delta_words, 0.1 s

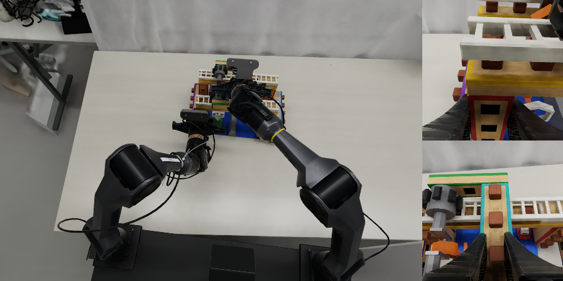R 99 729 495, 6 70 71, 100 0 -7, 15. L -18 840 459, 7 39 92, 100 1 -7, 31. Camera 950, 2 92 39, 100 -2 0

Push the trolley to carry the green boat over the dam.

R right 3 away 7 tipaway 0 close 1 L right 2 up 1 away 8 tipaway 0 close 31
